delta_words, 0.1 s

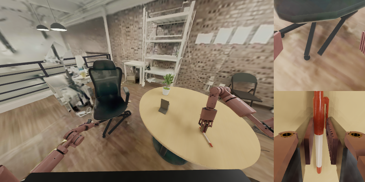R 532 587 362, -2 96 -27, 100 -1 -10, 14. L -449 717 529, -2 65 76, 100 2 1, 81. Base. Camera 611, 0 52 86, 100 0 0

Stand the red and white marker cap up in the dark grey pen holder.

R left 6 up 28 away 9 tipaway 5 ccw 4 close 14 L right 0 B500500500
